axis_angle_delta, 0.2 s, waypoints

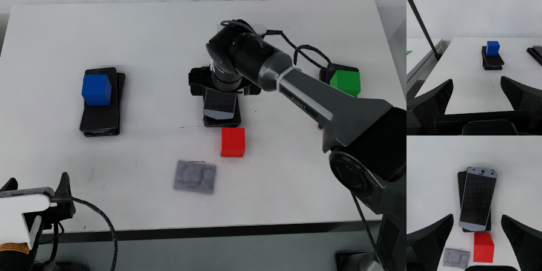R 369 -46 86, 23 0 -97, -1 -100 0, 93. L 166 302 108, 91 6 -41, 8 -100 3, 94. Camera -13 11 728, 40 -2 -92, -2 -100 1

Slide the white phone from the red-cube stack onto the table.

right position: 1.2 0.0 0.7; rotation: 0.88 -0.45 0.13 0.7; gripper: 9.4
